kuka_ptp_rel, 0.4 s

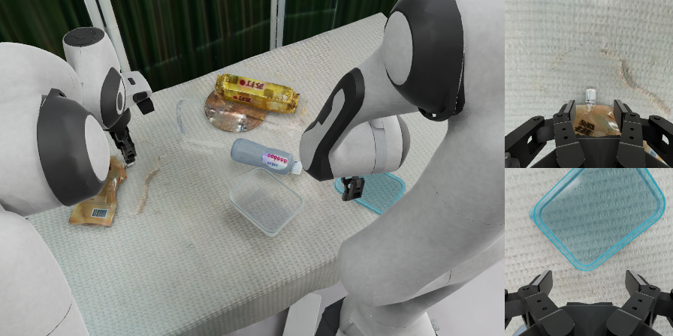R joints -9 -2 -11 -173 1 171 37, 288 -354 39, 1 1 -100, -97 23 -1, 85. L joints -12 30 -9 -112 7 141 17, 578 41 66, -2 1 -100, -100 -6 1, 45. Camera -141 101 981, 49 -26 -83, -48 -88 0

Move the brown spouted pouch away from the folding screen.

R: PTP_REL {A1 -3.11, A2 5.22, A3 6.08, A4 0.85, A5 9.72, A6 4.55, A7 -7.54}
L: PTP_REL {A1 -0.55, A2 2.58, A3 0.64, A4 0.08, A5 0.49, A6 2.78, A7 -0.64}
L: GRIP(45.0)
